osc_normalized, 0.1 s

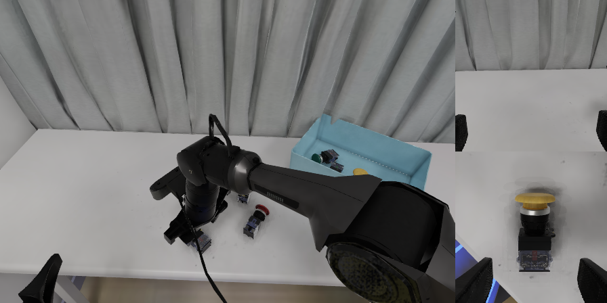R 324 46 70, 8 8 -99, 75 -66 0, 66. L 183 283 198, 99 -4 -13, -4 -100 1, 101. Camera 10 -5 567, 75 -1 -66, 0 -100 2

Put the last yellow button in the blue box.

[0.002, 0.000, -0.063, -0.004, 0.004, 0.004, -0.32, 0.000, 0.000, 0.000, 0.000, 0.000, 0.000, -1.00]
